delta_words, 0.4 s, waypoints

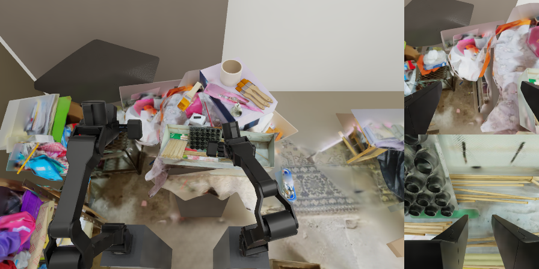R 121 863 437, -1 88 48, 100 5 -7, 25. L -275 674 439, 0 68 73, 100 1 -1, 86. Camera 864, 1 86 51, 100 -1 0

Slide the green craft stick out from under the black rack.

R right 2 down 5 near 4 ccw 1 open 1 L right 0
